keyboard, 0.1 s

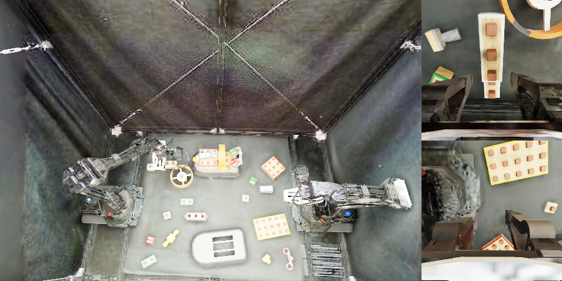R 360 1030 210, 0 100 0, -100 0 2, 40. L -261 1144 437, -8 100 -1, 2 -1 -100, 52. Camera 1228, 0 90 44, 100 0 0

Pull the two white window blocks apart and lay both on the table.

L> f2
